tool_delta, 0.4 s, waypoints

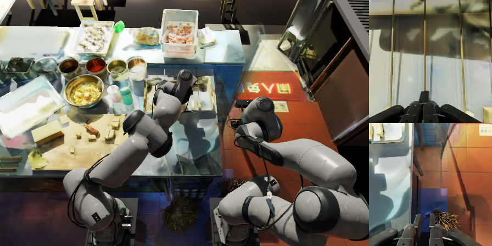R 321 1036 577, 0 97 25, 100 0 0, 17. L 19 1219 912, -2 95 31, 100 1 6, 2. Camera 1255, 2 86 50, 100 -3 0

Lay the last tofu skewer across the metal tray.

R500500500500500500501 L507504506499501500515
